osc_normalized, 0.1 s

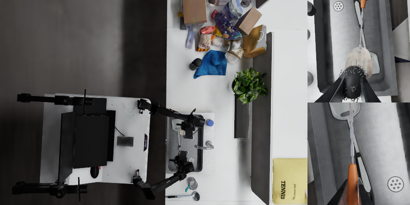R 319 -65 120, -2 42 -91, 99 -10 -7, 17. L 347 146 204, 0 -47 -88, -100 3 -2, 26. Camera 67 349 2000, 2 -1 -100, 100 6 1

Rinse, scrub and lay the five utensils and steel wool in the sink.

[-0.002, -0.004, 0.004, 0.000, 0.000, 0.000, 1.00, 0.000, 0.000, 0.000, 0.000, 0.000, 0.000, 1.00]
